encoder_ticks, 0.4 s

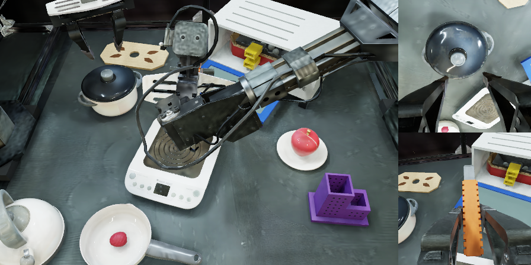R joints 16 42 -20 -64 100 121, 57 24 146, 94 -6 -33, -9 -99 -5, 21. L joints 27 -10 28 0 70 -87, 129 206 145, 0 -2 -100, 40 -92 1, 44. Camera -425 2 559, 63 2 -77, 1 -100 -2
2226,2523,1816,1322,3187,3427,21,2360,1938,2361,2046,2846,1060,44

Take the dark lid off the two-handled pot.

2162,2563,1795,1480,3217,3521,0,2367,1942,2384,2049,2827,1065,45
